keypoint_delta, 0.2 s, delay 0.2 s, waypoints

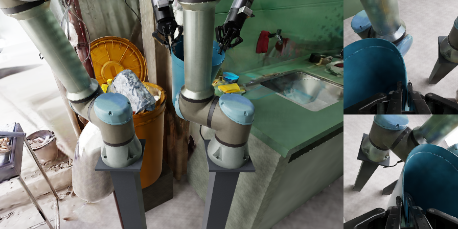R 210 267 866, -40 78 -48, -89 -46 -1, 10. L 2 249 815, 22 86 -46, -98 18 -12, 9. Camera 576, 0 56 83, 100 0 0

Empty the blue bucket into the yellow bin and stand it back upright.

R619534513501478468517490473 L615553530519471463501472461
